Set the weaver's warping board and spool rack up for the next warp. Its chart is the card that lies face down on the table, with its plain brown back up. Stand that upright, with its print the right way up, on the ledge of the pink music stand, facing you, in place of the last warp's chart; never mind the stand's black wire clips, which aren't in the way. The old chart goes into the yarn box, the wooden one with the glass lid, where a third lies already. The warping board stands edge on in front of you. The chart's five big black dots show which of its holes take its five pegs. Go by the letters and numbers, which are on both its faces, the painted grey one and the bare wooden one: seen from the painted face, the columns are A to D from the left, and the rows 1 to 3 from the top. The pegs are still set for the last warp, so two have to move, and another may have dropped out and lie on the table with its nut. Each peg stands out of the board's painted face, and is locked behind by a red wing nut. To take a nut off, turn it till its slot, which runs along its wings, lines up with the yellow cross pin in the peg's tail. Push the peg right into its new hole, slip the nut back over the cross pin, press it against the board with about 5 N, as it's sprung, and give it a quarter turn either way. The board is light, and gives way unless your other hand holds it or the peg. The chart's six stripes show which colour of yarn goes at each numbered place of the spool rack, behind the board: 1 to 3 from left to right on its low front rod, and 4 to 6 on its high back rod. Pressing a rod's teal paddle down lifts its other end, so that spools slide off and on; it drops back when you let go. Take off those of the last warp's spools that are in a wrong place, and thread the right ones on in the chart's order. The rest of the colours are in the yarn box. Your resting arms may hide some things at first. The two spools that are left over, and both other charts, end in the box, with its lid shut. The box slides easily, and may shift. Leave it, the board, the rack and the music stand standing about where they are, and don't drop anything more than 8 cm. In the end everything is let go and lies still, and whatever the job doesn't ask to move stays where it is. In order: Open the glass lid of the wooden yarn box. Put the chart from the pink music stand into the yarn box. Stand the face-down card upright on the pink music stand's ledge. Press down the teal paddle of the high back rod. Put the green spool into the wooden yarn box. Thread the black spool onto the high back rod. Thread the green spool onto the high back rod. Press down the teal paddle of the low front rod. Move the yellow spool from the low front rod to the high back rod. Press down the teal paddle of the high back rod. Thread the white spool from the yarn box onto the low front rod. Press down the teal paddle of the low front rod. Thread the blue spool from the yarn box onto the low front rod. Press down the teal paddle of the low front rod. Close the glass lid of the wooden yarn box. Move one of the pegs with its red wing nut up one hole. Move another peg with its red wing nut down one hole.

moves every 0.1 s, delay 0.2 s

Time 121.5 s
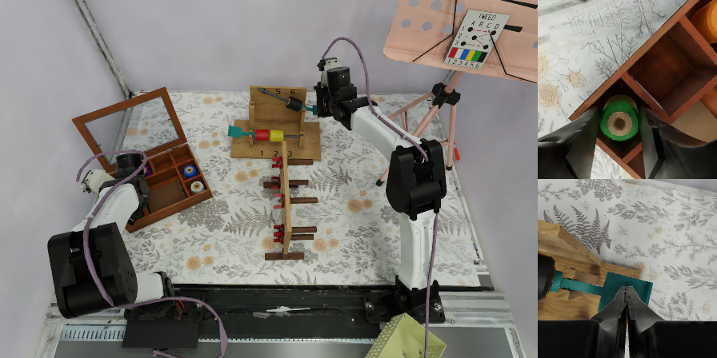C560 R546694428482557580598500522000 L403713344440578519530500595040

R502508494496500499500
R501509493496500499500
R501509493496500499500
R501509494496500499500
R502509494496500499500
R502509494496500499500 L501500499499501500482
R501508494496500499500 L501500499499501500482
R501509493496500499500 L501500500499501500484
R501509493496500499500 L501500500499501500485
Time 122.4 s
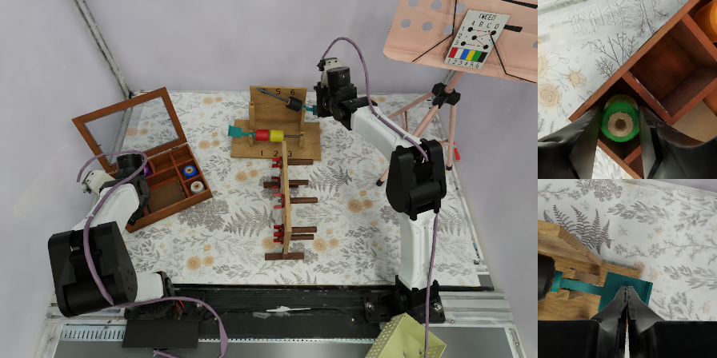C560 R546694428482557580598500522000 L403714344440578519530500596037

R502509494496500499500 L501500499499501500485
R502508494496500499500 L501497494496501499490
R502508494496500499500 L502495488493501498490
R501509493496500499500 L502486486492500498490
R501509493496500499500 L502478485492500498490
R501508493496500499500 L503465490495500497490
R502509494496500499500 L504454495498500497490
R502508494496500499500 L508447511505503494490
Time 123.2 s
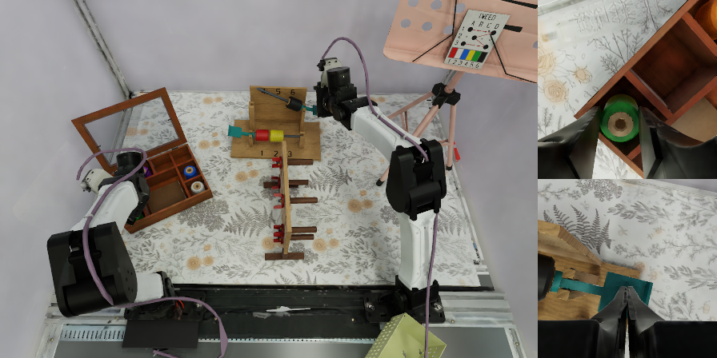C560 R546694428482557580598500522000 L404712342441579516531504595037

R502508494496500499500 L513446526511505491490
R501509493496500499500 L522452550516509486490
R501509493496500499500 L528457569519512483490
R501509493496500499500 L536461581520516481490
R502509494496500499500 L540466583519517480490
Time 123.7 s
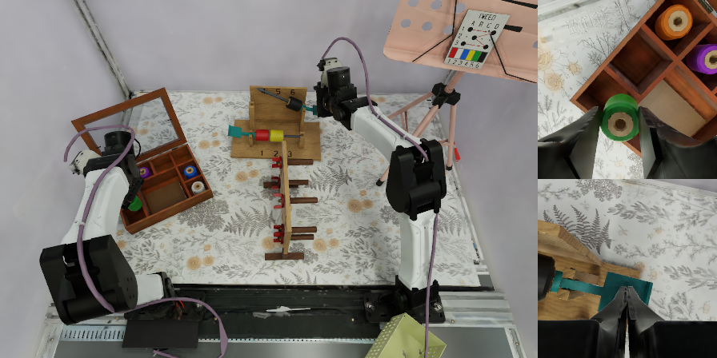C560 R546694428482557580598500522000 L407695350447581524535495594037

R502509494496500499500 L545464583520519479490
R501509494496500499500 L547458585522519479490
R501509493496500499500 L551454585523521478490
R501509493496500499500 L554452584524522478490
R502509494496500499500 L558452581524524478490
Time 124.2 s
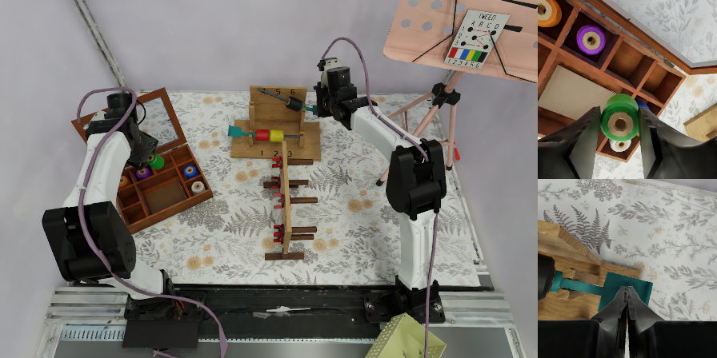C560 R546694428482557580598500522000 L420687378473585546548471583037

R502508494496500499500 L562451578524525478490
R502509494496500499500 L566450574525527478490
R501508493496500499500 L570450571526529477490
R501508493496500499500 L574450564526532476490
R501509493496500499500 L577450560527534476490
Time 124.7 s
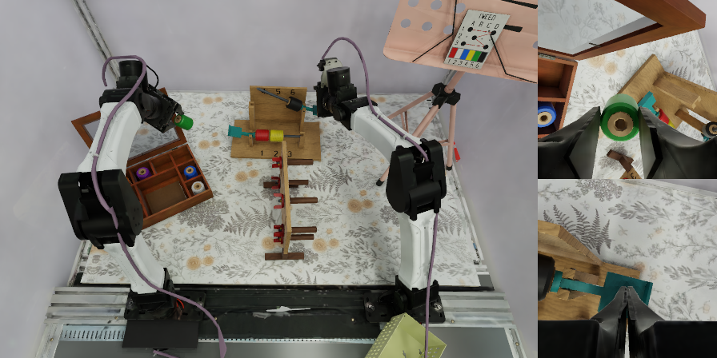C560 R546694428482557580598500522000 L440677405507576564556444561037

R502508494496500499500 L579454552526536476490
R502509494496500499500 L580458544526537477490
R502508494496500499500 L573465534523534480490
R501508493496500499500 L564470526521530483490
R501509493496500499500 L546472517517522487490
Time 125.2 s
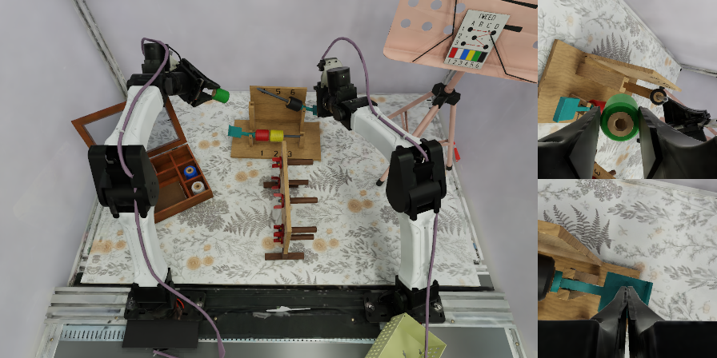C560 R546694428482557580598500522000 L467673426548556568554420527037

R501509493496500499500 L531473511514516490490
R502509494496500499500 L517470506512510493490
R502508494496500499500 L509468505511507494490
R502509494496500499500 L506469504510506495490
R501508493496500499500 L506470503510505496490
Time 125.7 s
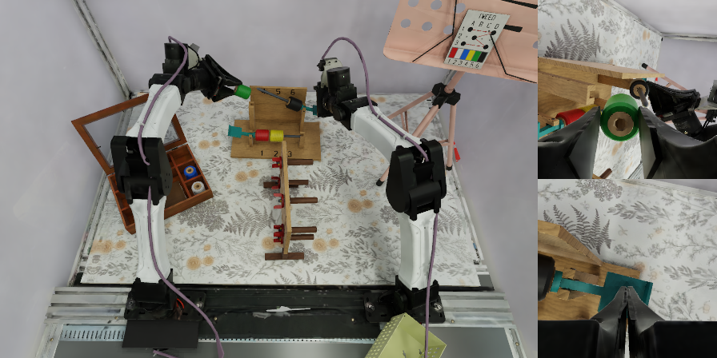C560 R546694428482557580598500522000 L481675431566545561549414511037

R501509493496500499500 L505473503509505496490
R501509493496500499500 L504475502508504496490
R502508494496500499500 L504477503508504497490
R502509494496500499500 L502484502506502497490
R501508494496500499500 L500491501503501498490
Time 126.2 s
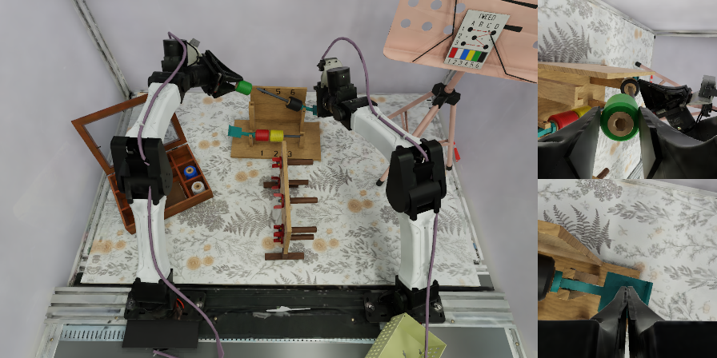C560 R546694428482557580598500522000 L482670431568540561547412505037

R501508493496500499500
R501509493496500499500 L499502499
R502509494496500499500 L499503499
R502509494496500499500 L499503499
R502509494496500499500 L499503499
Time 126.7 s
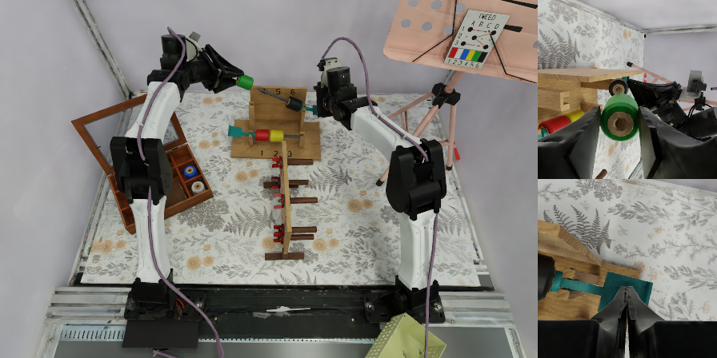C560 R546694428482557580598500522000 L483666432571535561545411499037

R501509493496500499500 L499503499
R501508493496500499500 L499503499
R501509493496500499500 L499503499
R502509494496500499500 L499503499
R502509494496500499500 L500503499
R502508494496500499500
R501508494496500499500
R501508493496500499500
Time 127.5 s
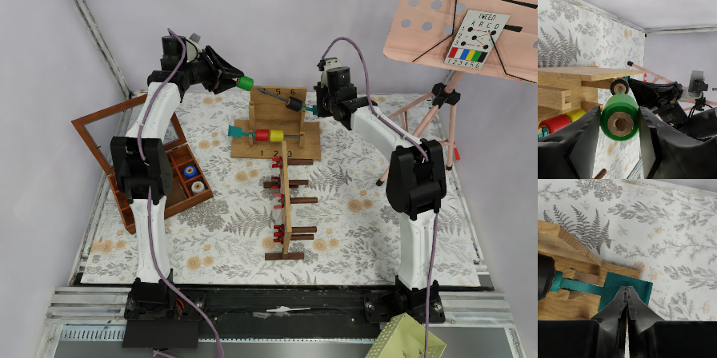C560 R546694428482557580598500522000 L483667432571536561545411500037

R501508493496500499500
R502509494496500499500
R502509494496500499500
R502509494496500499500 L502500501
R501508493496500499500 L504501501500499501490
R501509493496500499500 L507503500500500501490
R501509493496500499500 L510505498499501501490
R501508494496500499500 L510505497
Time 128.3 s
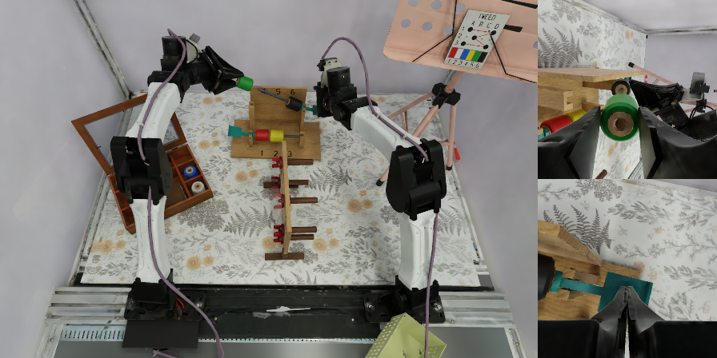C560 R546694428482557580598500521000 L482668432570537561546411501037

R501509494496500499500 L508504497
R502509494496500499500 L505503498
R502508494496500499500 L503502499
R502508494496500499500 L502501499
R501509493496500499500 L503501499
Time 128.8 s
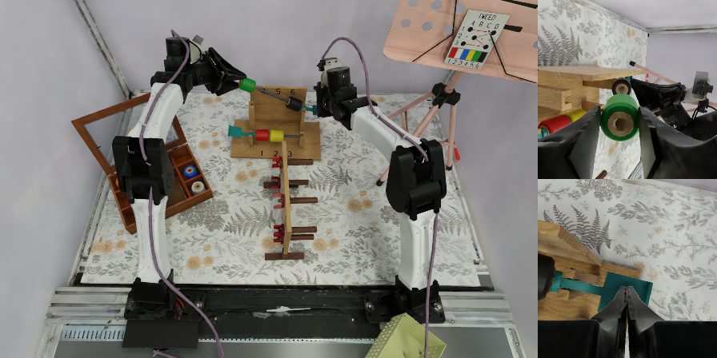C560 R546694428482557580598500521000 L484669432570538561546411501037

R501509493496500499500 L502501499
R501509493496500499500 L502501499
R502509494496500499500 L502500499
R502509494496500499500
R501509494496500499500
R501509494496500499500
R501509493496500499500
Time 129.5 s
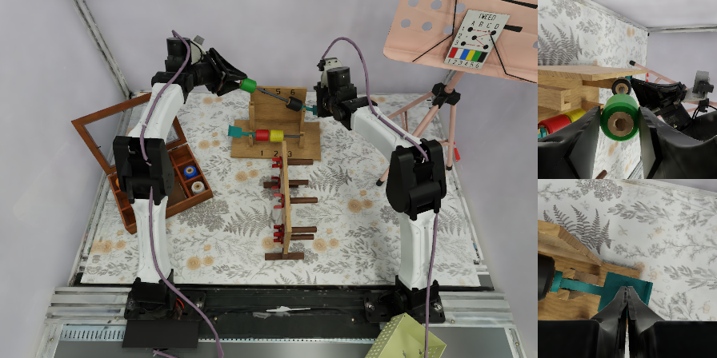C560 R546694428482557580598500521000 L485669431570538560546411501037

R502509494496500499500 L502500502
R501508494496500499500 L504500503501499500490
R501508494496500499500 L506502503
R501509493496500499500 L508503503
R502509494496500499500 L509504502501500500490
R502509494496500499500 L508504501501501500490
R502509494496500499500 L506502501
R501508493496500499500 L505502500
R501508494496500499500 L505502500
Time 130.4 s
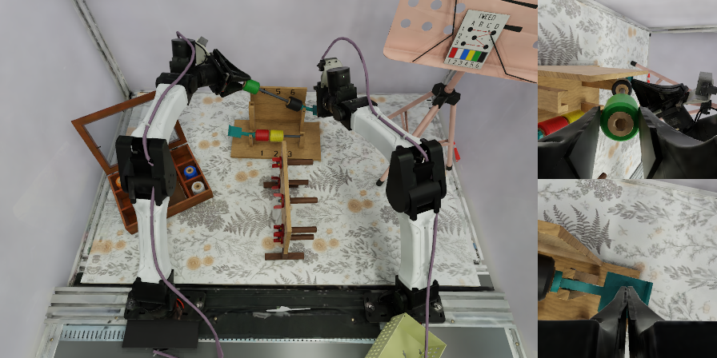C560 R546694428482557580598500521000 L487670431570538560547412502037

R501509493496500499500 L504502501
R502509494496500499500 L505502500
R502509494496500499500 L504502500
R502509494496500499500 L504502500
R501509493496500499500 L504502500
R501508493496500499500 L504502500
R501509494496500499500 L504502500
R501509494496500499500 L503503500
R502508494496500499500 L503503500
R502508494496500499500 L503502500
R502508494496500499500 L502501499
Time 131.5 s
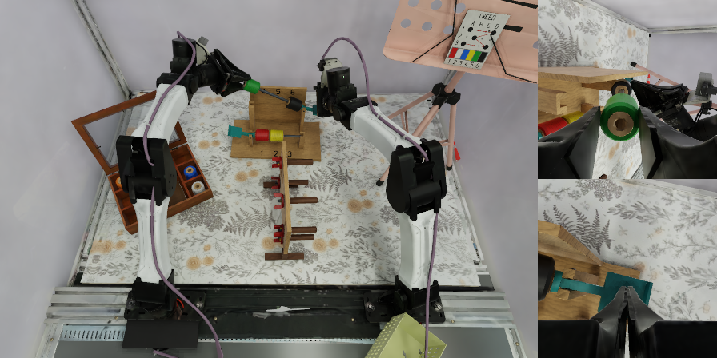C560 R546694428482557580598500521000 L488670432570538561547412501037

R501509494496500499500
R501508493496500499500 L498499499
R501508493496500499500 L498499499
R501509494496500499500 L497499499
R502509494496500499500 L498499499
R502508494496500499500 L498499499
R502508494496500499500 L498499499
R501509493496500499500 L498499499
R501508494496500499500 L498499499
R501509493496500499500 L498499499
R502509494496500499500
R501509494496500499500 L503500501500499499490
R502509494496500499500 L508501503501498498490
R501508493496500499500 L511503502500499499490
R502509494496500499500 L512505502
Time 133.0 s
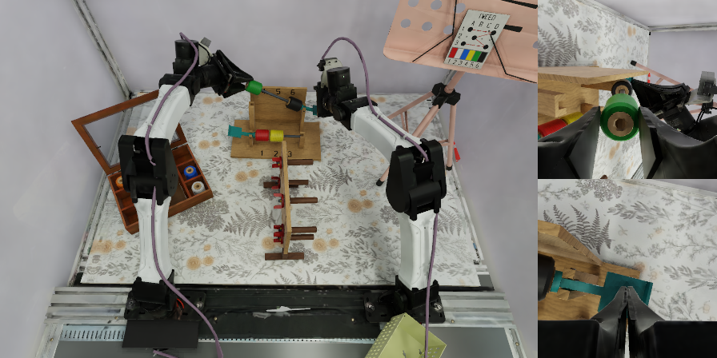C560 R546694428482557580598500521000 L489671432571538560547411501037

R501509493496500499500 L510504501500500501514
R502509494496500499500 L510505500500500501514
R501508494496500499500 L498506499502500506512
R502509494496500499500 L482508501505499511500
R501509493496500499500 L466508503512497521490
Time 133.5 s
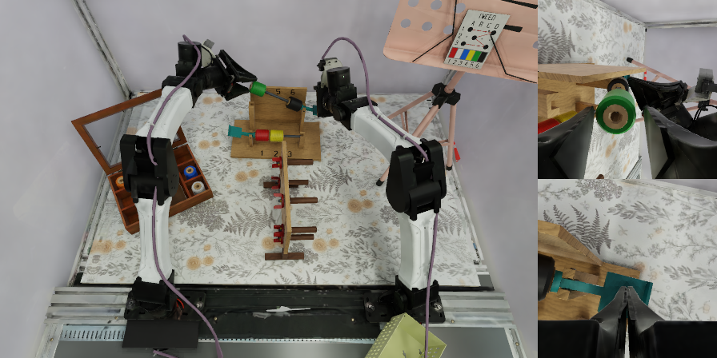C560 R546694428482557580598500521000 L492671431573536558545410500049

R501508494496500499500 L457505504519496529490
R501509493496500499500 L453503504525495536479
R502509494496500499500 L453495503531494541485
R503506490494500499500 L460496498532496545477
R504504487492500498500 L466502495532498548486
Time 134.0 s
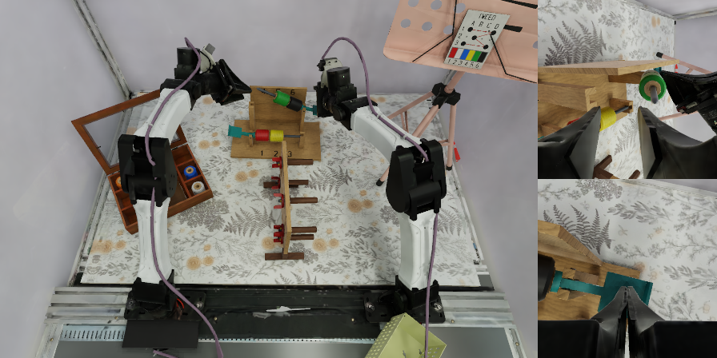C560 R546694428482557580598500521000 L486679428567545559562422490032

R504499486491500498500 L470508494530499549483
R504493485491500498500 L474513493528500550491
R501482489493501500500 L483521486523501546490
R497471495497501504500 L488525480519503542500
R488450501505503512514 L492519481514502533500
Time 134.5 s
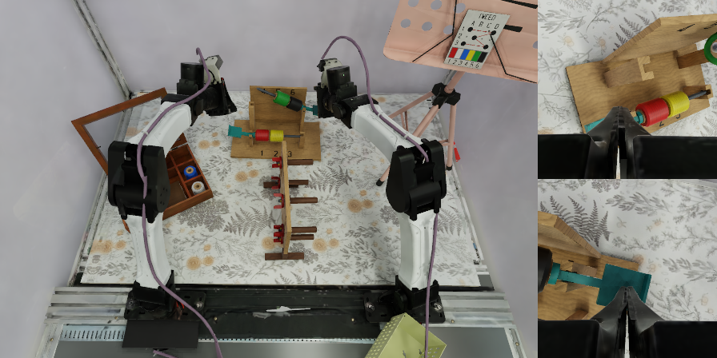C560 R547694426484562577598499521000 L478689420547556568588463469001

R480429509515504520507 L493511487512501525500
R474429492517505526511 L491495499511498516500
R472429474518506531500 L488486506510496510500
R469431458517505536514 L487479510509495507500
R464422459520506541510 L487481509508495506500
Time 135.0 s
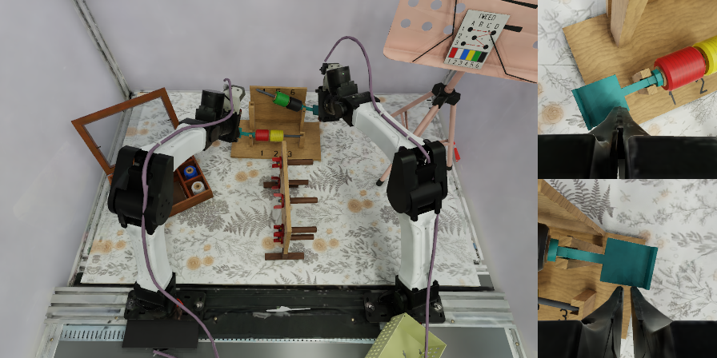C560 R546698418483570570598508515009 L481703409538564567590491458000

R462419474522507547522 L489484512510495505500
R463424482519508551516 L490487516512495504500
R465431491515507553527 L490496516512495504500
R466437495511506553517 L490503515510495505500
R469436512509504550521 L489511512508494505500
